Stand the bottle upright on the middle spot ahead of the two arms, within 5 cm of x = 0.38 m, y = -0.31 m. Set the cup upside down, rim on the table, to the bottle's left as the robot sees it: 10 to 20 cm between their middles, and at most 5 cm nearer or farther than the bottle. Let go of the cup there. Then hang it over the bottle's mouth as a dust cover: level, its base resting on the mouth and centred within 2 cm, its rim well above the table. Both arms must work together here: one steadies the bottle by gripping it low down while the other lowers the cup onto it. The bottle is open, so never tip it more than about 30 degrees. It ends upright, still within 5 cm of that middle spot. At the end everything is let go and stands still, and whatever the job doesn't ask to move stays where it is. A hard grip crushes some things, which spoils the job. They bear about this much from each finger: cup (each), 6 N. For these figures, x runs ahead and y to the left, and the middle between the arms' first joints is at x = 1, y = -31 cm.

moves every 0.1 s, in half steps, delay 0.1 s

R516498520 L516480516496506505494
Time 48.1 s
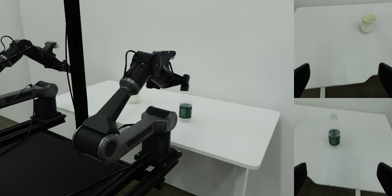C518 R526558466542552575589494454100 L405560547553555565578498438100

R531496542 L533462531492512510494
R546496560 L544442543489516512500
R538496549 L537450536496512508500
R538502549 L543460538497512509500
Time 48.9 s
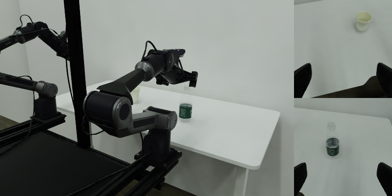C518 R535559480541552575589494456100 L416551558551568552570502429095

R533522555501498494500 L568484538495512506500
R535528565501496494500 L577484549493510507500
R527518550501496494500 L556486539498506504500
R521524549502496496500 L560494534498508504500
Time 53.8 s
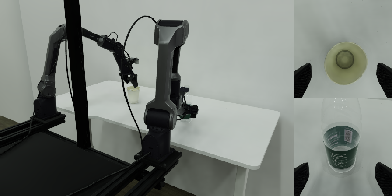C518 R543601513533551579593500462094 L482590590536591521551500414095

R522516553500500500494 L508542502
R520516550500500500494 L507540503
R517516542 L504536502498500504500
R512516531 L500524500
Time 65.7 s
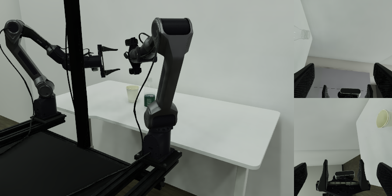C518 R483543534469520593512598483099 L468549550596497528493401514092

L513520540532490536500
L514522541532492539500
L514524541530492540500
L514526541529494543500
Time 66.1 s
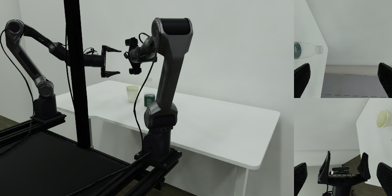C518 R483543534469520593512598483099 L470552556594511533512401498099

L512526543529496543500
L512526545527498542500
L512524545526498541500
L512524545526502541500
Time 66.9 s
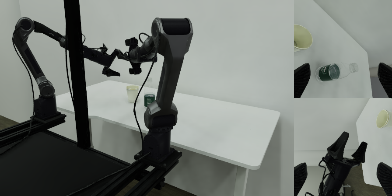C518 R483543534469520593512598483099 L473561569583540540552420472099

L510526542519510542500
L508526540519514542500
L507528539518516544500
L508530536518518544500
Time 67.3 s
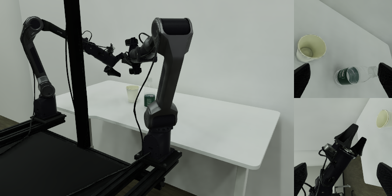C518 R483543534469520593512598483099 L475567576573556540569440459099

L508530533515520543500
L507532532513522540500
L505532533514524541500
L506532530510526539500
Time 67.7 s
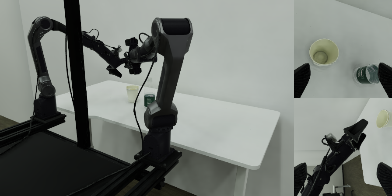C518 R483543534469520593512598483099 L477573582562569537575462445099

L507532527507526539500
L505532525507528539500
L504534524506528537500
L503520515503520525500
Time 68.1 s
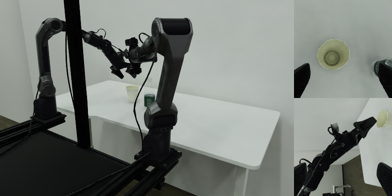C518 R483543534469520593512598483099 L478578586552579533572479434099

L502518513502518520500
L502516513502518520500
L503516515502520520500
L501510512500514514500
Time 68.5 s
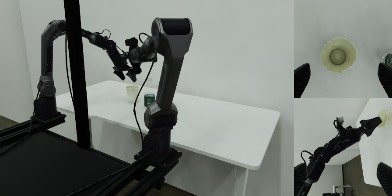C518 R483543534469520593512598483099 L478584589543586528565492424099

L501506509499512513500
L501506509498510511500
L503506508498512511500
L501508509499514513500
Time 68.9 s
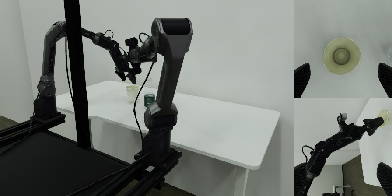C518 R483543534469520593512598483099 L478586590539589525560497420099

L503508508499514513500
L501504504498508508500
L501498502498504504500
L500494500
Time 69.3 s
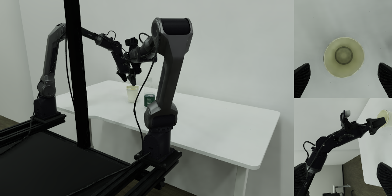C518 R483543534469520593512598483099 L479588592534591523554501416099

L501492502
L500494500
L500494500
L500494500
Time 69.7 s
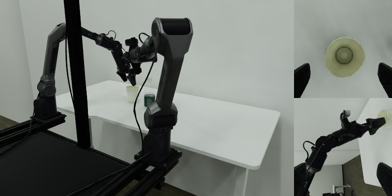C518 R483543534469520593512598483099 L479588592534591522554501416099

L502496499
hold
hold
hold
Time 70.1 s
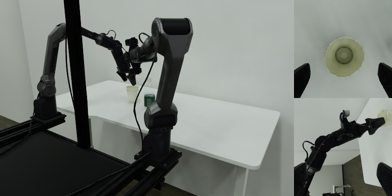C518 R483543534469520593512598483099 L479588592534592522554500416099

hold
L509526506500500500496
L519552514
L523560516500500500494
L523554516
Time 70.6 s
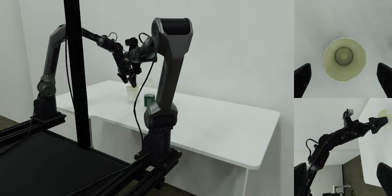C518 R483543534469520593512598483099 L479591592533592521554500416096

L519536514
L518524512
L513510508
L509504506
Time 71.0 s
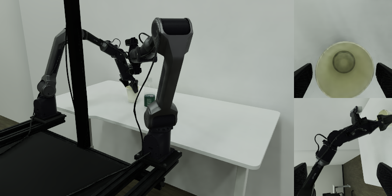C518 R483543534469520593512598483099 L482600594532592520554500416093

L506500505
L506498505
L505500504502500496480
L505500504502500496480
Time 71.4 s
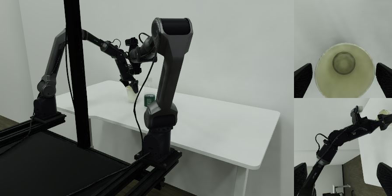C518 R483543534469520593512598483099 L482600594533592521554500416088

L504500502502500499490
hold
hold
hold
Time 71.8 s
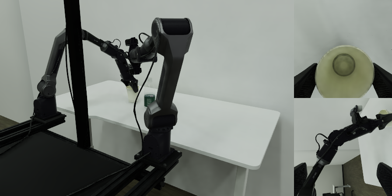C518 R483543534469520593512598483099 L483599594534592521554500416075

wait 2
L498466501502500496500
L498432501504498492500
L500400500506498491500
L501382502506500488500
L500416500504498492500
L496454498
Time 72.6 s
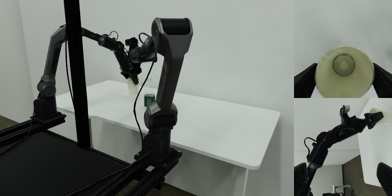C518 R483543534469520593512598483099 L484586595538589524554500416075

L495484496
L496490498
L498490497
L498490497
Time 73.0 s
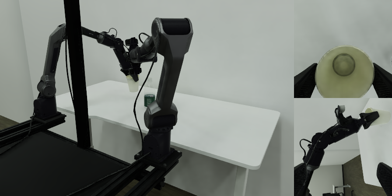C518 R483543534469520593512598483099 L483584595539589525554500416075

L499490498
L500492500
L500494500
hold
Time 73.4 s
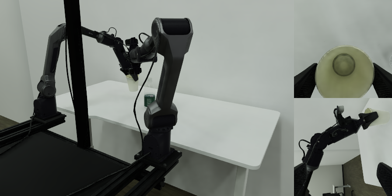C518 R483543534469520593512598483099 L483583595539589525555500416075

hold
hold
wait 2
L495486486499490488500
L491470472499480477500
